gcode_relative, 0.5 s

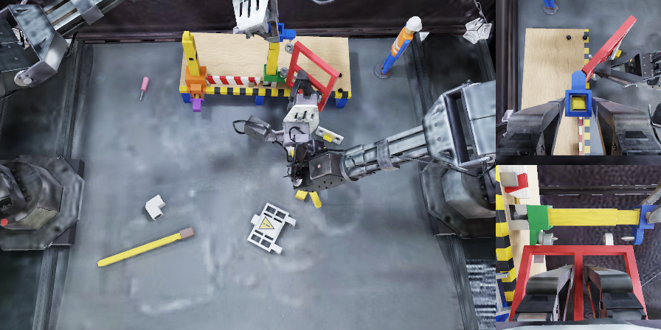R 217 -100 148, 100 -1 1, -1 -1 100, 9. L 260 -44 240, -5 -50 -86, -100 6 3, 27. Camera -177 20 787, 31 -1 -95, -3 -100 0

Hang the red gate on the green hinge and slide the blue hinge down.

T1 G91 G1 X0.0 Y0.0 Z0.0 A0.0 B0.0 C0.0 S0.0
T2 G91 G1 X0.0 Y0.3 Z-11.7 A0.0 B0.0 C0.0 S0.0
